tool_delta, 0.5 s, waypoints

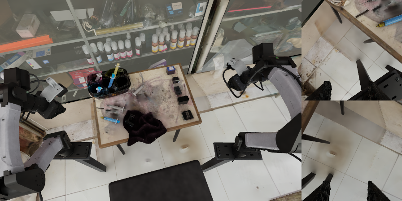R 374 678 459, -21 92 34, 78 -5 62, 40. L -380 639 315, 22 92 32, 81 1 -59, 40. Camera 837, -1 88 48, 100 1 0

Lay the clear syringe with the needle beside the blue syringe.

R493490498505497500501 L500500500500500500501
